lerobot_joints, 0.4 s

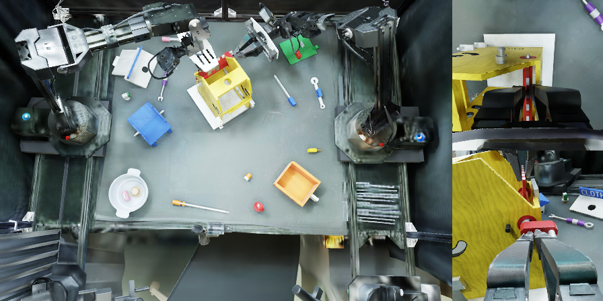R joints -54 35 15 -86 -88 47, 213 -38 137, -55 84 0, 83 54 -15, 0. L joints 24 15 -7 -8 81 169, 150 53 179, -13 -6 -99, 82 56 -14, 3. Camera -267 -11 1064, 19 0 -98, 2 -100 1
{"right_j1.pos": -54.2, "right_j2.pos": 35.2, "right_j3.pos": 14.6, "right_j4.pos": -86.5, "right_j5.pos": -88.0, "right_j6.pos": 47.0, "right_grip.pos": 0, "left_j1.pos": 24.3, "left_j2.pos": 14.6, "left_j3.pos": -7.3, "left_j4.pos": -7.8, "left_j5.pos": 80.9, "left_j6.pos": 169.3, "left_grip.pos": 5}

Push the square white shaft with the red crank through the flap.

{"right_j1.pos": -54.0, "right_j2.pos": 35.2, "right_j3.pos": 14.4, "right_j4.pos": -86.4, "right_j5.pos": -88.0, "right_j6.pos": 46.9, "right_grip.pos": 0, "left_j1.pos": 24.4, "left_j2.pos": 14.4, "left_j3.pos": -7.3, "left_j4.pos": -7.8, "left_j5.pos": 81.2, "left_j6.pos": 169.3, "left_grip.pos": 29}
